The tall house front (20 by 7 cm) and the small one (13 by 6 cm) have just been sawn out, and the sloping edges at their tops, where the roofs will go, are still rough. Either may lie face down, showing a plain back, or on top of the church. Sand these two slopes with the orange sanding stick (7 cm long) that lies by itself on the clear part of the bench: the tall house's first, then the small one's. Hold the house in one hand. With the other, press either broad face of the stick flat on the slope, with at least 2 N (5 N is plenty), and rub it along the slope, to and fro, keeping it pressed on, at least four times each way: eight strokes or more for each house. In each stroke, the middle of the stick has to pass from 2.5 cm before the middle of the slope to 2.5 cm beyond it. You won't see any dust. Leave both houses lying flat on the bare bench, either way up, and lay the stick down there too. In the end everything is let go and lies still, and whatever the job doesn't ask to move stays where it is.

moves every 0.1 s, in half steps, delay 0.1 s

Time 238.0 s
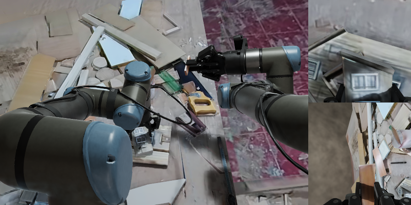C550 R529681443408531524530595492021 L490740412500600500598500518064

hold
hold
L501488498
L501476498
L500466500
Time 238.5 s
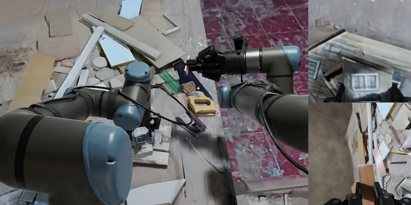C550 R529681443408531524530595492021 L490738411500600499598501518064

L501464502
L501464502
L501464502
L501476502
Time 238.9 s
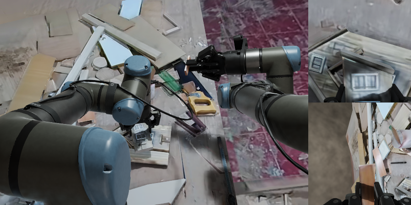C550 R529681443408531524530595492021 L490732411500600499598501518064

L501488502
L501496502
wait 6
L499500502500502500490
L498496506499506498490
L499494510499512498490
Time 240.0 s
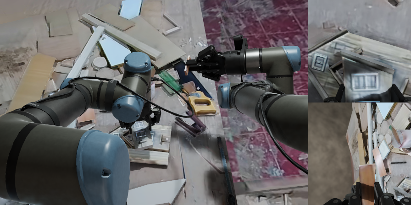C550 R529681443408531524530595492021 L490730412500600500599500516064

L498490514497518495490
L499490518499524496490
L500484525497530495490
L498482529498536493490
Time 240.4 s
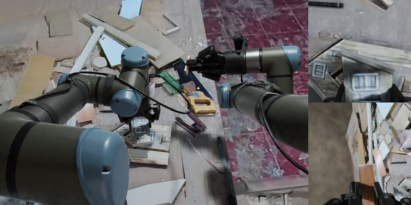C550 R529681443408531524530595492021 L490728415503600499600497502064

L497478532498540493490
L497478532498542491490
L496474536500546492490
L496472538501548490490
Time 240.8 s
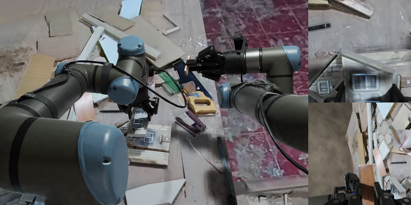C550 R529681443408531524530595492021 L490723422507600497597492476064

L494468538501552488490
L494468538501552488490
L491466539503554488490
L491466539503554488490
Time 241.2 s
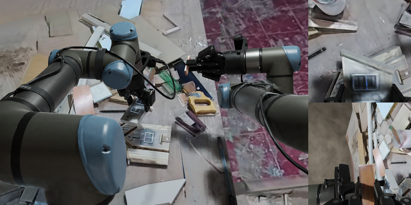C550 R529681443408531524530595492021 L489716429513599495583486446064

L492464537506554487490
L491464535506552487490
L491466535508550488490
L489466534507550489490
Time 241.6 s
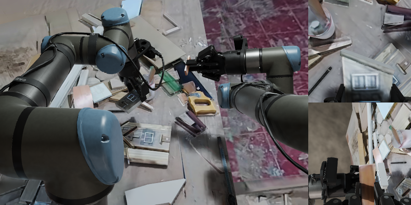C550 R529681443408531524530595492021 L488709436519598494559484421064

L490468530507548489490
L488468528507544489490
L489472526507540489490
L489474524507536489490
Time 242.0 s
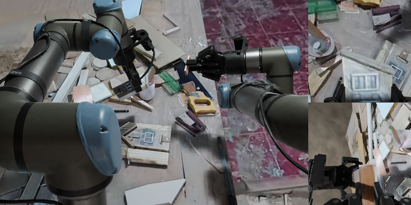C550 R529681443408531524530595492021 L486702441524597493533485407064

L491478518506532491490
L491482516506528493490
L492486512505522495490
L495492511503516497490
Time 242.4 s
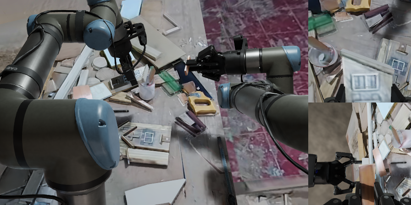C550 R529681443408531524530595492021 L485698445527596492514488402064

L497496505501510498490
hold
L498504499
L498506499
